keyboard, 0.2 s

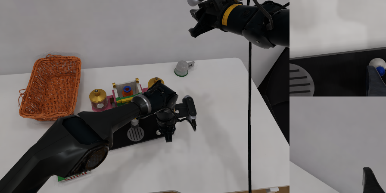R 145 305 521, -35 37 86, 76 -42 49, 20. L 81 661 360, 15 98 15, 10 14 -99, 18. Camera 695, 0 80 60, 100 0 0

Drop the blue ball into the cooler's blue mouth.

R> x1 L> f1 x5
